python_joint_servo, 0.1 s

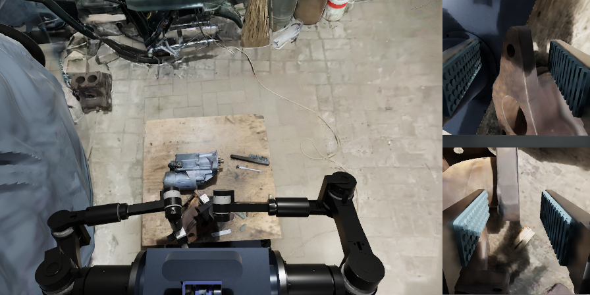R joints -29 86 -93 41 75 57, 302 49 88, 33 24 -91, 57 -82 -1, 41. L joints 31 61 -108 108 -89 -17, 131 153 48, -21 5 -98, 88 45 -17, 53. Camera 68 -48 1346, 37 1 -93, -1 -100 -2
right.servo_j([-0.509, 1.502, -1.623, 0.718, 1.317, 0.991])
right.gripper.move(0.041)
left.servo_j([0.533, 1.072, -1.885, 1.891, -1.560, -0.291])
left.gripper.move(0.053)

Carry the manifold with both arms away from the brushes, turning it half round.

right.servo_j([-0.513, 1.500, -1.622, 0.715, 1.313, 0.987])
right.gripper.move(0.038)
left.servo_j([0.539, 1.068, -1.886, 1.896, -1.555, -0.285])
